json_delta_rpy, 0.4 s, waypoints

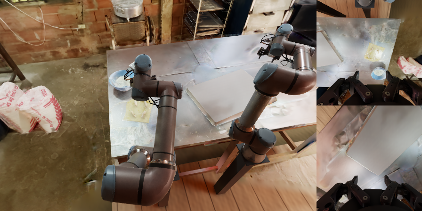R 569 -598 335, 27 -20 -94, 61 79 1, 88. L 368 372 426, 48 -1 -88, -1 100 -2, 88. Camera -418 432 1167, 63 -12 -76, -19 -98 0

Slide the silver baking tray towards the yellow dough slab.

{"right": {"position": {"x": 108.6, "y": -95.2, "z": -136.8}, "rotation": {"roll": -2.0, "pitch": -0.7, "yaw": -21.5}}}
